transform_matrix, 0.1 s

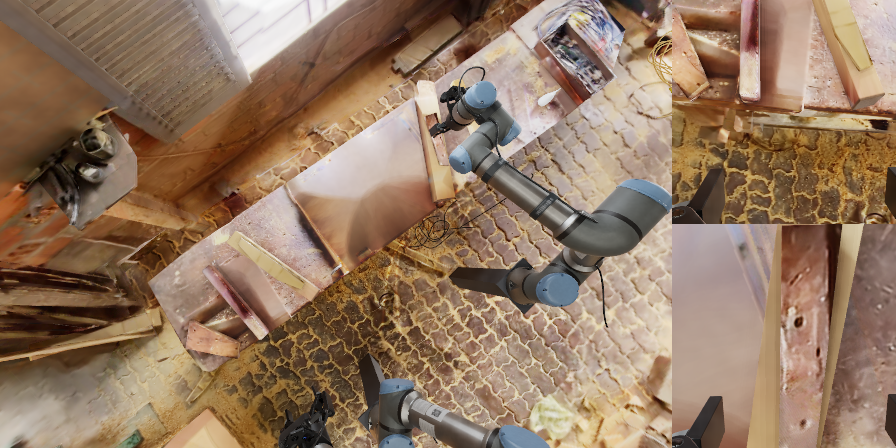R 671 -512 180, 5 -1 -100, -42 -91 -1, 88. L 378 438 425, 49 -1 -87, -3 -100 0, 87. Camera 588 119 1370, 8 -8 -99, -67 -74 0
right matrix: 0.904 -0.424 0.048 0.671 -0.424 -0.906 -0.014 -0.512 0.050 -0.007 -0.999 0.180; gripper: 0.088
left matrix: 0.871 -0.028 0.490 0.378 -0.025 -1.000 -0.013 0.438 0.491 -0.001 -0.871 0.425; gripper: 0.087

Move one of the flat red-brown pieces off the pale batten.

right matrix: 0.882 -0.472 0.004 0.691 -0.472 -0.882 -0.005 -0.529 0.006 0.002 -1.000 0.130
